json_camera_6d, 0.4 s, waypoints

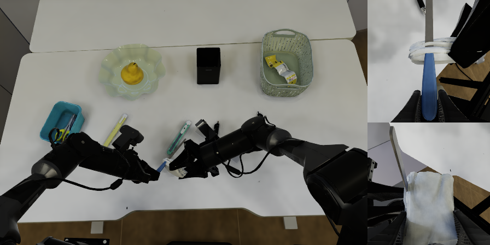R -13 120 776, -85 43 31, 52 58 62, 37. L -79 130 767, 67 34 66, 62 23 -75, 14. Camera 887, -5 -41 -91
{"right": {"position": [-0.013, 0.120, 0.776], "rotation": [-0.083, -0.689, 0.720, 0.523, 0.585, 0.620], "gripper": 0.037}, "left": {"position": [-0.079, 0.130, 0.767], "rotation": [0.405, -0.913, 0.052, 0.620, 0.232, -0.749], "gripper": 0.014}}

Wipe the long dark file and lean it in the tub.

{"right": {"position": [0.005, 0.095, 0.783], "rotation": [-0.072, -0.691, 0.719, 0.518, 0.590, 0.619], "gripper": 0.000}, "left": {"position": [-0.079, 0.129, 0.767], "rotation": [0.404, -0.913, 0.050, 0.621, 0.234, -0.748], "gripper": 0.000}}
